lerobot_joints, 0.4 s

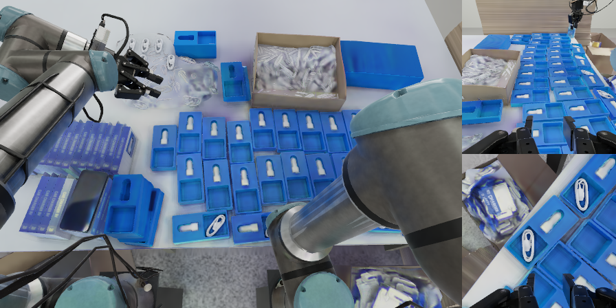R joints 13 -84 110 -116 -90 -26, 241 -686 158, 0 0 -100, 78 63 0, 37. L joints 90 -83 108 -112 -145 -87, 500 139 279, -3 -82 -57, -100 4 1, 40. Camera 24 -38 849, 44 -2 -90, -1 -100 1
{"right_j1.pos": 13.1, "right_j2.pos": -83.6, "right_j3.pos": 109.8, "right_j4.pos": -116.3, "right_j5.pos": -90.2, "right_j6.pos": -25.7, "right_grip.pos": 42, "left_j1.pos": 89.8, "left_j2.pos": -83.2, "left_j3.pos": 107.8, "left_j4.pos": -112.1, "left_j5.pos": -145.0, "left_j6.pos": -87.2, "left_grip.pos": 46}

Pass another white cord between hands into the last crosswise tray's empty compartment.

{"done": true}
